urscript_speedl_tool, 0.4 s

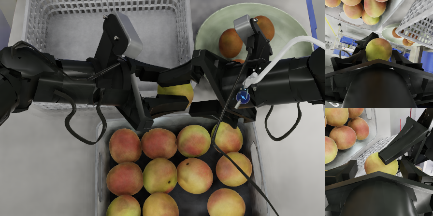R 20 578 329, -82 54 19, -52 -84 12, 75. L 0 571 335, 85 48 21, -36 24 90, 51. Camera 726, -2 88 47, 100 2 0

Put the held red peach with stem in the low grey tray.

speedl(in_tool([-0.001, -0.002, 0.012, 0.01, 0.00, 0.02]), a=5) # right
rq_move(64) # right
speedl(in_tool([0.000, 0.000, 0.000, 0.00, 0.00, 0.00]), a=5) # left
rq_move(114) # left
